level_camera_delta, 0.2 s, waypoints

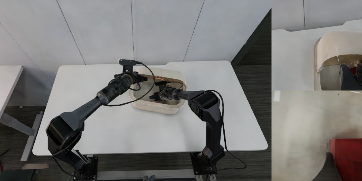R 144 925 528, -7 91 41, 99 1 13, 50. L -22 647 507, 23 63 74, 97 -12 -20, 15. Camera 959, -2 85 53, 100 2 0

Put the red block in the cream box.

R508502498498502498459 L500500500500500500499
